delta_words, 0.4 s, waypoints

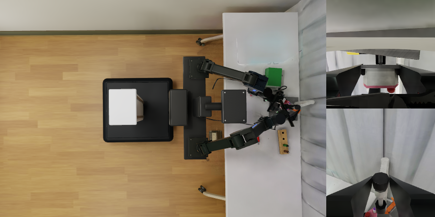R 810 1730 42, 89 17 42, 42 1 -91, 30. L 814 1928 62, 87 13 -47, 47 0 88, 68. Camera 1983, 2 100 2, 100 -2 0

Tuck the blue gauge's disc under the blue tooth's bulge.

R right 0 tipaway 0 close 14 L right 2 near 5 tipaway 0 close 19
